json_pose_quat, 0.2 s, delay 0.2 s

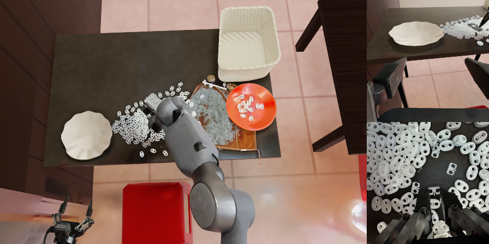R 692 -70 23, 19 22 -96, 74 -67 -1, 16. L 416 196 90, 94 -17 -29, -17 -98 1, 80. Camera 322 -158 1187, 31 -1 -95, -4 -100 0
{"right": {"position": [0.692, -0.070, 0.023], "rotation": [0.063, -0.905, -0.399, -0.131], "gripper": 0.016}, "left": {"position": [0.416, 0.196, 0.090], "rotation": [0.055, 0.800, -0.067, 0.594], "gripper": 0.080}}

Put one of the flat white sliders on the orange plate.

{"right": {"position": [0.696, -0.102, 0.070], "rotation": [0.061, -0.915, -0.372, -0.145], "gripper": 0.012}, "left": {"position": [0.440, 0.160, 0.091], "rotation": [0.051, 0.817, -0.062, 0.571], "gripper": 0.029}}
